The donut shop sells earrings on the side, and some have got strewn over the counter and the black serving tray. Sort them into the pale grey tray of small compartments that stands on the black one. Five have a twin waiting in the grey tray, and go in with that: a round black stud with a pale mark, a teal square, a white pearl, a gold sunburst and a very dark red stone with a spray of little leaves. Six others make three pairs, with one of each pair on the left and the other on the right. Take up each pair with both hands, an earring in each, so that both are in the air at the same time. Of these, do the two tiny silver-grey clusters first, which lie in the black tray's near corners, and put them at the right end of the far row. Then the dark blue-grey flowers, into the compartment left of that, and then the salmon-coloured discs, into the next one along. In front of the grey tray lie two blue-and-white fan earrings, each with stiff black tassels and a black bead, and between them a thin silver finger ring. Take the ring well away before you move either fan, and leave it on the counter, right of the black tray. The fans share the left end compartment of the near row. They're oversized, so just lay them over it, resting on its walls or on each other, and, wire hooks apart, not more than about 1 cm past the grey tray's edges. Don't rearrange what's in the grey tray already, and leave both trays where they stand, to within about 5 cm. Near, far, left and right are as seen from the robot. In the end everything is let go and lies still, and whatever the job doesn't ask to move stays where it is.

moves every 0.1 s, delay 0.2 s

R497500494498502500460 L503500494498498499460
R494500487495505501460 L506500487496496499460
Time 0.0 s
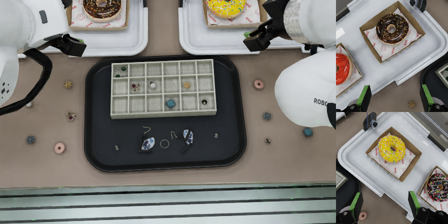C569 R544687368478585548575483564083e599580245 L441692367518587547585510449082e395582244

R490499477492508501460 L512499477493492499460
R488498472491510501460 L513498472492490498460
R487499469490511501468 L514498469491489499465
R486499469489511501477 L514499469491489498474
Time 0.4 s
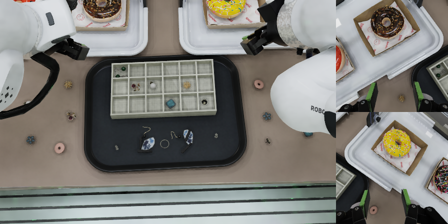C569 R540687360481589541582491557051e599580241 L445693359515590540590504457053e395582240

R487499470489511500487 L515499469491489499483
R486498470490512500500 L515499470491489499491
R486499469490512499500 L515499469491489500500
R487499468490512499500 L515498469491489499500
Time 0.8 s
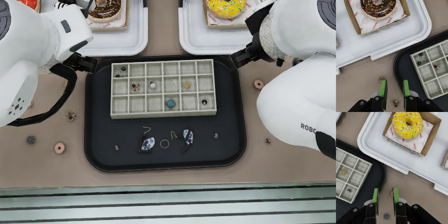C569 R534687348487595529590500543027e598581235 L451693346511595530596498473027e395583232

R486498469490512499500 L515499469491488500500
R486499469491512499500 L515499470492488500500
R486502469491512498500 L516499470492488501500
R486504469491512498500 L515499469492488501500
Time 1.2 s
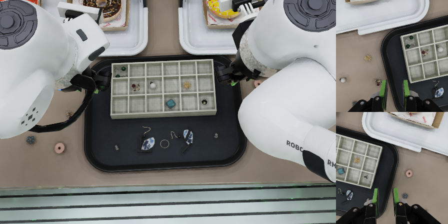C569 R529687335492598517597503526027e598582231 L457693333507598519599495490027e395583228

R487509471491512498500 L514502469492488501500
R487514474492511498500 L516504470492489501500
R489520480494508498500 L513509473493490501500
R491520485496506498500 L512510478494491501500
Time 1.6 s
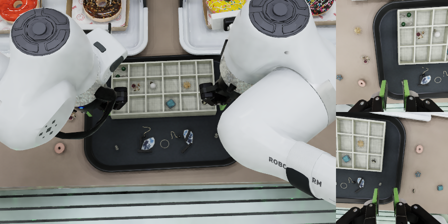C569 R524691322497600505600502508027e596582232 L463694320503600508600497508027e396584226

R496513492498504499500 L507508488497495501500
R497512496 L505509492498497501500
R498513497499502500500 L505510493498496501500
R498514497 L505511493498497501500
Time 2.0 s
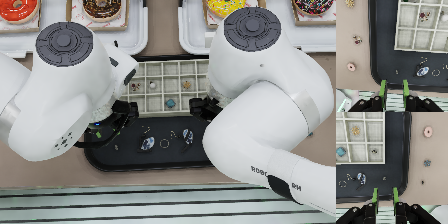C569 R522697318499600502600501502027e594581236 L466698314501600503599499517027e398584227

R498511499 L504509496
R499508500 L501507498500499499500
R499508498 L501509498499498500500
R499507500 L502507499
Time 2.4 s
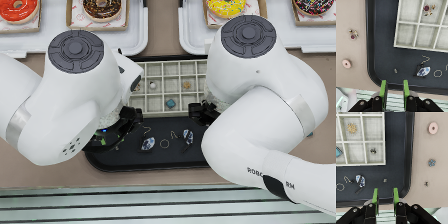C569 R521702317500600500600500501027e592581238 L467702312500600501598500520027e399583230

R499506500 L503506500
R499507500500501500500 L501506501
R499508500 L499508500
R500506501 L500506501
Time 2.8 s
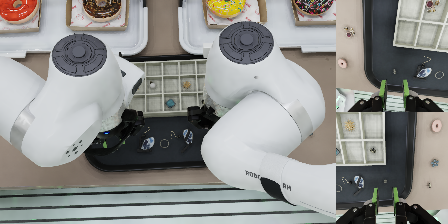C569 R521705317499600500600501500027e592581239 L468705311500600500598501521027e400583231

R500502501 L500502501
hold
hold
hold
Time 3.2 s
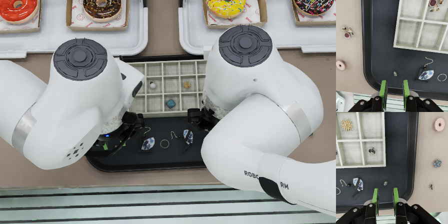C569 R521706317499600500600501500027e591580241 L468706311500600500598500521027e401583233

hold
R500506500 L500507500
R500513500 L500514500
R500512500 L501512500
R499510501 L501510501
R499507501 L500507500
R499510500 L500511499
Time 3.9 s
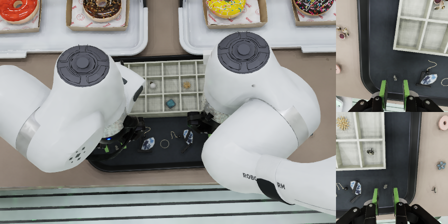C569 R521710317499600500600501500027e590580244 L468710311500600500598500521027e402582235

R500507501 L500508500
R500505501 L500505501
R500504500 L500504501
R500506500 L500506500
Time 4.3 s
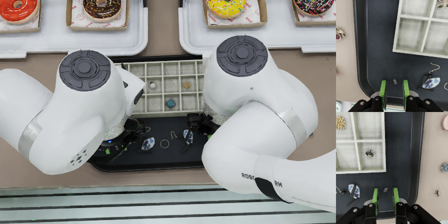C569 R521713317499600500600501500027e589580246 L468713311500600500598500521027e403582237

R500506500 L500506500
R499505500 L500505500
R499504500 L500504500
R500504501 L500504500
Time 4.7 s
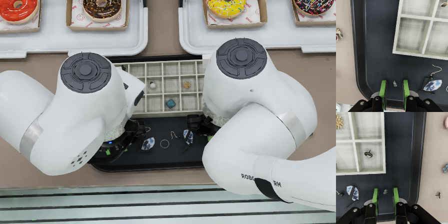C569 R521715317499600500600501500027e589580247 L468715311500600500598500521027e403582238

R500504501 L500505500
R500503500 L500505500
R500502500 L500505500
R500502500 L499505499
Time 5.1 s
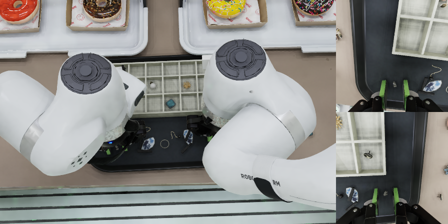C569 R521715317499600500600501500027e588580247 L468715311500600500598500521027e403582239

R500502500 L499505499
R500502500 L499505499
R500502500 L499505499
R500502500 L499505499
R500502500 L499505499
R500501499500500500473 L499502499500500500472
R500499499500500500473 L499500498500500500472
R500500499500500500475 L499500498499500500475
R500500499499500500485 L499501498499500500484
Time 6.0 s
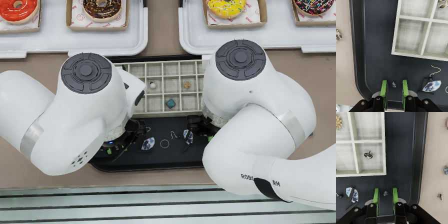C569 R521715317499600500600501500015e588580247 L468715311500600501598500521016e403582239

R500500499499500500493 L500501499500500500492
R500500499499500500493 L500501499500500499495
R500500499500500500493 L500501499500500499495
L500501499500500500495
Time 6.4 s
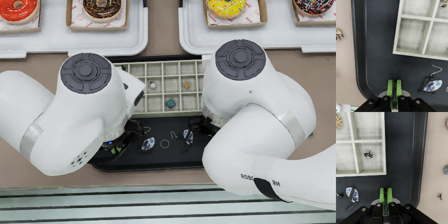C569 R521715317499600500600501500006e588580247 L468715311500600500598500521005e403582238

hold
hold
hold
hold
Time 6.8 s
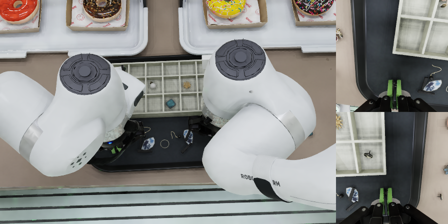C569 R521715317499600500600501500006e588580247 L468715311500600501598500521005e403582238

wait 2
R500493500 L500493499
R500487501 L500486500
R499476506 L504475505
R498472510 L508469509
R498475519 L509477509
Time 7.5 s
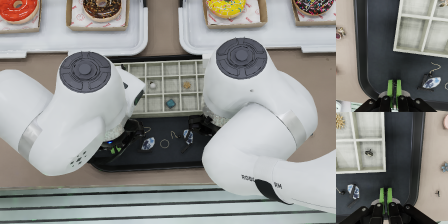C569 R521711317499600501600501500000e589580245 L468711311499600501598500521005e402582236

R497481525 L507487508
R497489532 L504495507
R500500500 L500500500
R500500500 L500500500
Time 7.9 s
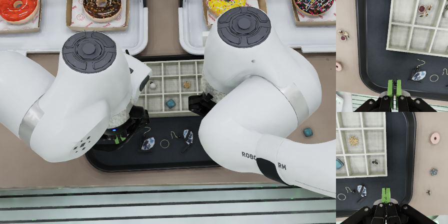C569 R520703326499600500600501500000e590580244 L471705314500600500598500521005e401583235

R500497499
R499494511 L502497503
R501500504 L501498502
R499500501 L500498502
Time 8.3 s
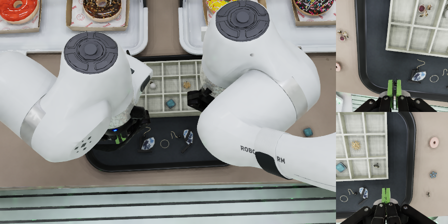C569 R520703326499600500600501500000e590580245 L471705313499600500598501521005e402582235

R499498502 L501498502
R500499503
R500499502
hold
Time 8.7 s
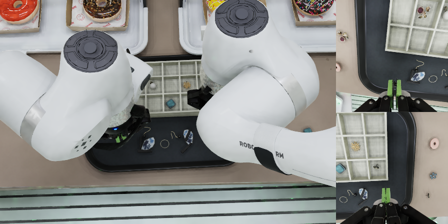C569 R520703326499600500600501500000e590580246 L471705314500600500598500521005e402582235

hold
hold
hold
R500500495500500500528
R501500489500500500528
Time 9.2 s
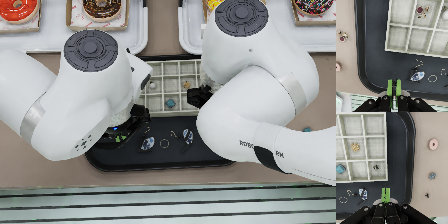C569 R520703326499600500600501500000e590580245 L471705314500600500598500521005e402582235

R502501484499500500525
R502502485499500500516
R501502490499500500507
R500504493
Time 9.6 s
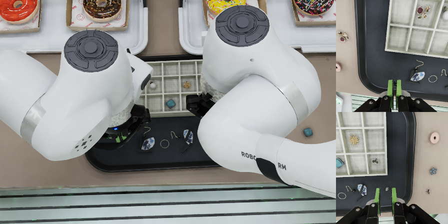C569 R520703321500600500600500500028e590580243 L471705314500600500598500521005e402582235

R500505494
R500506495
R500504497
R500504498
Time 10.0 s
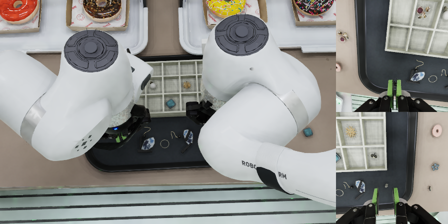C569 R521705319500600499600500500028e591580242 L471705314500600500598500521005e402582235

R499506498
R499508498
R499505499
hold
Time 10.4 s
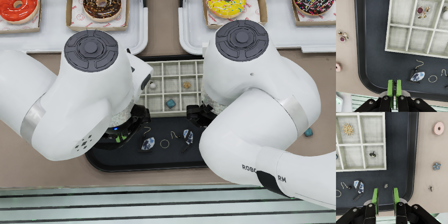C569 R521707318500600499600500500028e590580243 L471705314500600500598500521005e402582235

hold
hold
R501506498
R501511496
R501511496
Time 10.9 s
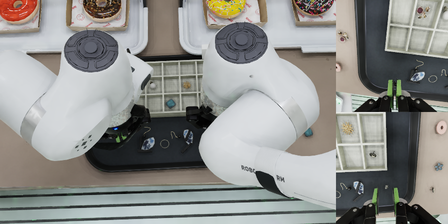C569 R521708318500600499600500500028e590580244 L471705314500600500598500521005e402582235

R500509498
R500507500
R500509499
R500508499
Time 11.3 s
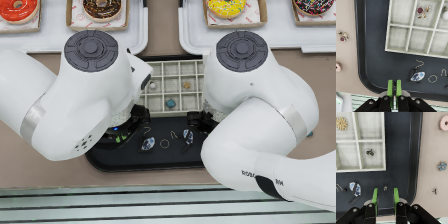C569 R521712317500600499600500500028e589580245 L471705314500600500598500521005e402582235

R500506500
R500505501
R499505501
R500505500
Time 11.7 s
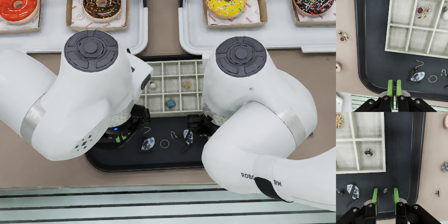C569 R521714316500600499600500500028e589580246 L471705314500600500598500521005e402582235

R500504500
R500504500
R500502501
hold
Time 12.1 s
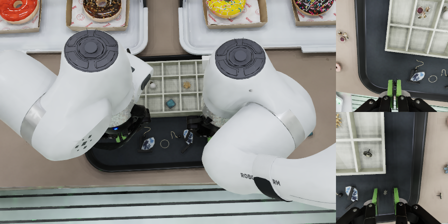C569 R521715316500600499600500500028e588580248 L471705314500600500598500521005e402582235

hold
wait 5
R500500500500500500472
R500499500500500500472
R500499499500500500475
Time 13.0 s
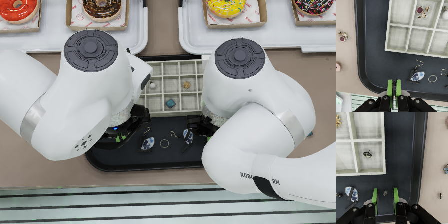C569 R521715317500600499600500500025e588580248 L471705314500600500598500521005e402582235

R500499499500500500485
R500499499500500500494
R500499499500500500494
R500493500500500500494 L501495501
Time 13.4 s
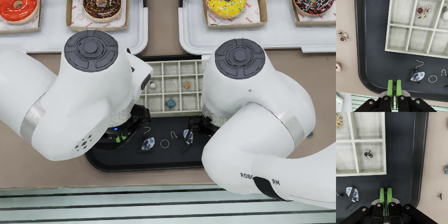C569 R521715317500600500600500500006e589580247 L471705314500600500598500521005e402582235

R500487500 L503490503
R500477504 L511490511
R499472508 L517494519500501500495
R498475518 L513500514
R497481524 L505501505
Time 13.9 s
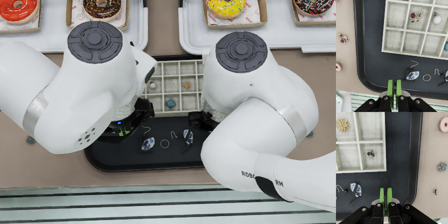C569 R521708318500600500600500500006e590580245 L475701318500600501598500520005e403582237

R498491530 L498499498
R497495532 L499498498
R496498532
R496499532
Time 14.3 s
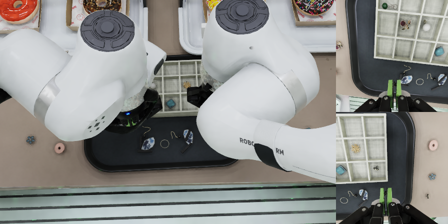C569 R520702330499600500600501500006e589581249 L476701319499600501598500520005e404582241

R497500532
R497500532
R497500532
R496501532
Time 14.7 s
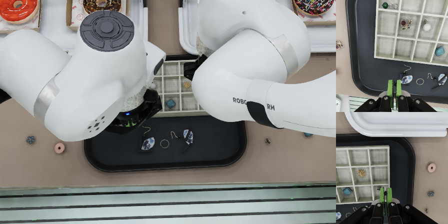C569 R519702343499600500600501500006e587582261 L476701319500600500598500520005e404582241

R497506528
R498509524
R498510513
R498508507
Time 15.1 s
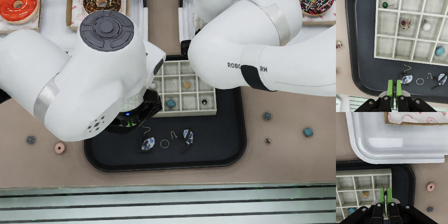C569 R517705354500600499600500500006e585584271 L476701319500600500598500520005e404582241

R500506502
R500504501
R500502501500500500530
R500501501500500500530 L501500500
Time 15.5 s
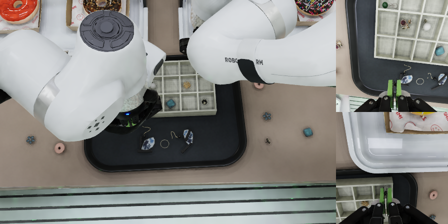C569 R517708356500600499600500500006e585585275 L476701319500600500598500520005e404582241

R501494500500500500528
R502488499500500500519 L501500501
R512486491500500500510 L509500510
R521489485 L518500519500501500495
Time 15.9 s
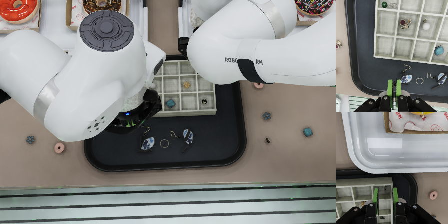C569 R517706356500600499600500500035e585585272 L476701319500600500598500520005e405582243

R528496480 L524501526
R526498481 L524501526499501501495
R525500480 L523499524
R526499481 L523499524500501501495
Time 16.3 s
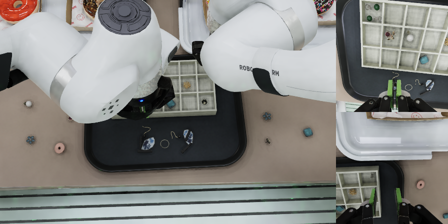C569 R527703348500600499600500500036e588582262 L485702328500600500598500519005e408583253

R526499481 L523500524
R526499481 L523501524500501500495
R525500481 L523499525
R525500480 L523499524500502501495
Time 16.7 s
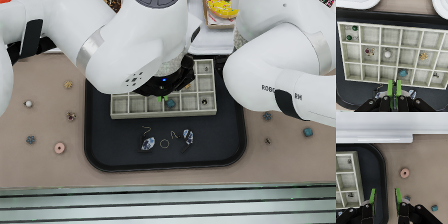C569 R538703341500600499600500500036e591580250 L494702337501600500599499517005e412586266

R522500482 L523500524
R520501484 L523500524
R517503487 L522501525500501500495
R516504488 L523501525
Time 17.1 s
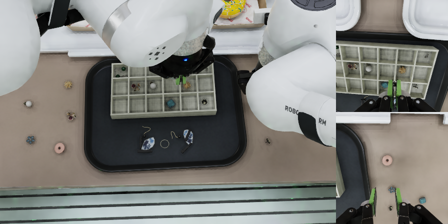C569 R547704333500600499600500500036e594580240 L504702347500600500599500515005e417592278

R512505490 L520505521
R510505491 L517509519500501501495
R506507495 L510510512
R504509497 L505510506
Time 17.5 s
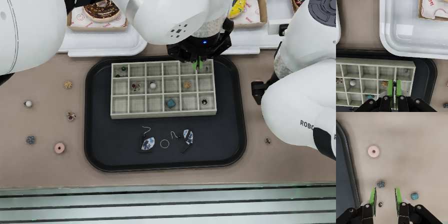C569 R553706329500600499600500500036e595581235 L512704355501600500599499513005e421598286

R501506499 L500506501
R500502500 L500504501
R493499500 L500502502500500500531
R488499500 L500501502500500500531
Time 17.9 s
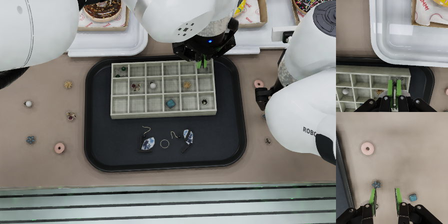C569 R554709328500600499600500500036e595581235 L513707357500600500599500513005e423600289

R486499500 L498494500500500500529
R487500501 L496488499500500500521
R493500500 L484487493500500500513
R496500500 L473490488500501500505
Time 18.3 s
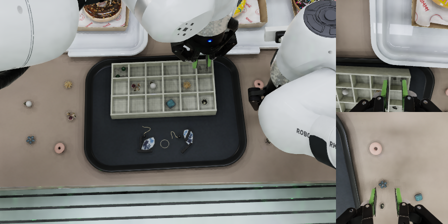C569 R550708328500600499600500500036e595581236 L513705357501600500599499513031e422599287

L467497485
L468499486
L469501485500502500500
L469501485
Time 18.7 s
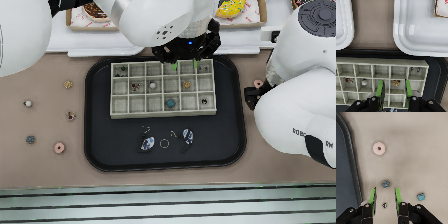C569 R549708328500600499600500500036e595581237 L501702352500600500599500512036e416592279

L469500485
L469500486500501500500
L469500486
L469500486500502499500
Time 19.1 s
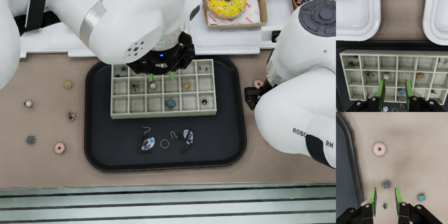C569 R549708328500600499600500500036e595581237 L488703346500600500600500510036e411587269

L469500486
L468500485
L469500486500501500500
L469500486
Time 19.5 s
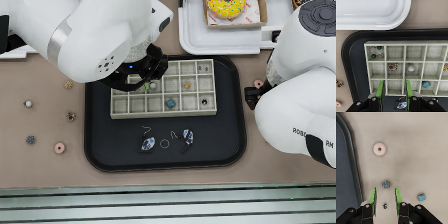C569 R549708328500600499600500500036e595581237 L475703340500600500600500508036e408584258

L469500486500502500500
L468500486
L469500486
L469500486501501500500
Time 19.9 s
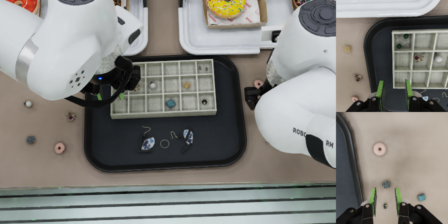C569 R549708328499600499600501500036e595581237 L462702334500600499600500506036e404582246

L469500486501502500500
L469500485
L469500486500502499500
L469500485
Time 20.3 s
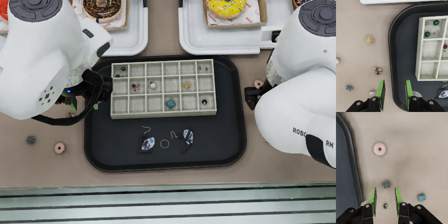C569 R549708328499600499600501500036e595581237 L449702329500600500600500505036e400583234

L469500485
L469500485500501500500
L471501486
L474502488500502500500
